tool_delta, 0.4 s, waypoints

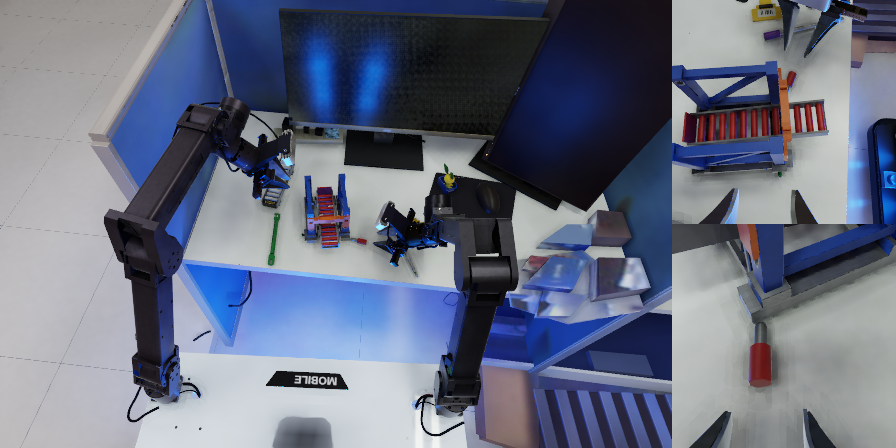R 142 905 561, -72 63 29, 38 0 93, 32. L -97 701 587, 69 73 4, 1 4 -100, 24. Camera 946, 2 83 56, 100 -3 0

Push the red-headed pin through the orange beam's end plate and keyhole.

R502495501506503496501 L500500500500500500501
